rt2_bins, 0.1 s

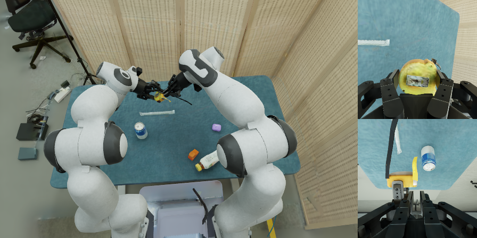R 553 52 320, -8 70 -71, -99 -10 1, 13. L 586 104 260, 7 -70 -71, 8 -70 71, 57. Camera -110 2 1204, 50 -1 -87, -2 -100 -1

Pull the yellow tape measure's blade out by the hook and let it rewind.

0 127 129 125 128 128 128 217 128 128 128 128 128 128 204
